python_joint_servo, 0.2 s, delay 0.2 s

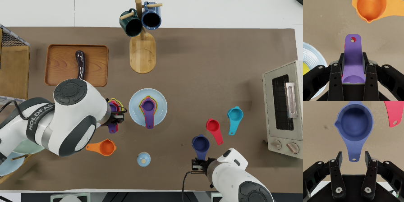R joints 24 -29 9 -163 5 134 30, 281 -227 68, -2 0 -100, -1 -100 0, 54. L joints 4 6 -36 -120 -3 115 149, 444 165 90, -22 -1 -98, -8 100 1, 36. Camera 461 -5 753, 11 0 -99, 0 -100 0
right.servo_j([0.414, -0.500, 0.156, -2.843, 0.094, 2.332, 0.520])
right.gripper.move(0.054)
left.servo_j([0.078, 0.106, -0.631, -2.101, -0.052, 2.011, 2.599])
left.gripper.move(0.036)

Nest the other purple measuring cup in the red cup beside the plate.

right.servo_j([0.411, -0.467, 0.163, -2.878, 0.094, 2.408, 0.525])
right.gripper.move(0.053)
left.servo_j([0.074, 0.135, -0.631, -2.104, -0.037, 2.040, 2.589])
left.gripper.move(0.000)
